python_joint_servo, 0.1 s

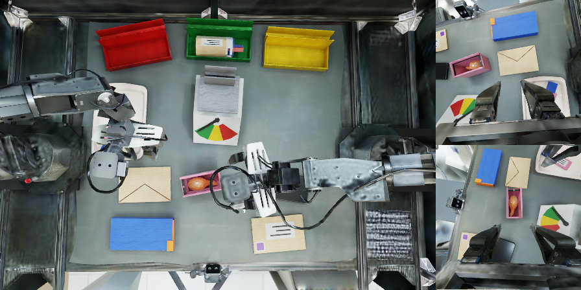R joints 6 -4 32 7 28 -9, -53 -49 129, -11 55 -82, 98 19 -1, 65. L joints 23 -4 35 -32 70 130, 1 174 101, -52 -7 -85, 6 99 -11, 47. Camera -10 -1 705, 7 -2 -100, 0 -100 2
right.servo_j([0.106, -0.075, 0.550, 0.117, 0.488, -0.163])
right.gripper.move(0.065)
left.servo_j([0.398, -0.065, 0.615, -0.562, 1.221, 2.270])
left.gripper.move(0.047)

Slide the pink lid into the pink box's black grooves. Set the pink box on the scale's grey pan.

right.servo_j([0.110, -0.006, 0.533, 0.132, 0.423, -0.181])
right.gripper.move(0.066)
left.servo_j([0.369, -0.157, 0.683, -0.445, 1.192, 2.272])
left.gripper.move(0.043)
